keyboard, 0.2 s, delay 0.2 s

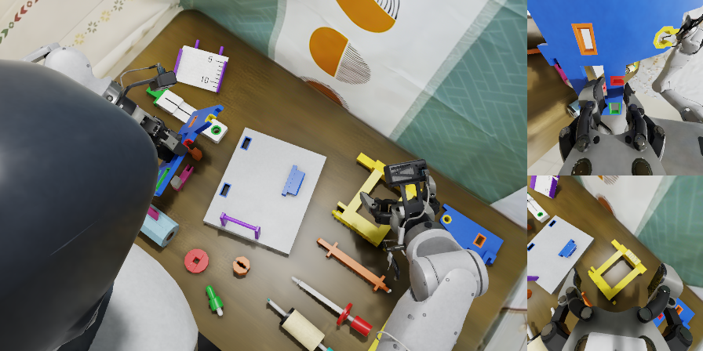R 250 955 315, -16 58 80, 98 0 19, 121. L -168 939 388, 74 56 -36, 47 -82 -31, 29. Camera 1105, 0 94 33, 100 0 0

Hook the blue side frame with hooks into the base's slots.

L> d23 f7 w6 k4 q1 l7 x29
